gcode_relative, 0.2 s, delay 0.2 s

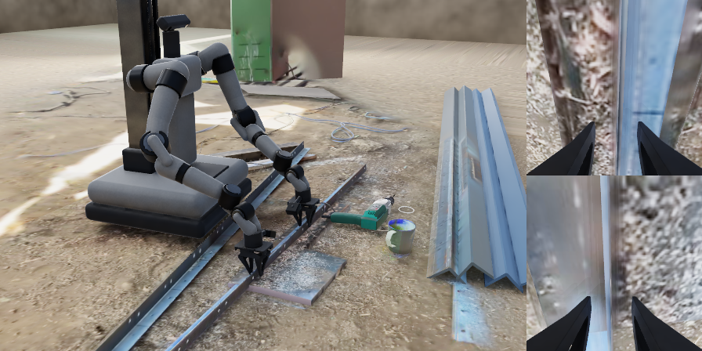R 444 -381 42, 8 -2 -100, 98 -15 8, 33. L 496 -13 48, 9 -2 -100, -99 13 -9, 34. Camera 950 -1722 877, -32 88 -34, 94 34 0

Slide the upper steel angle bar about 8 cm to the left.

T1 G91 G1 X0.2 Y0.2 Z0.6 A-0.2 B0.2 C-0.1 S0.0
T2 G91 G1 X0.7 Y0.5 Z1.5 A-0.1 B0.1 C0.1 S0.0
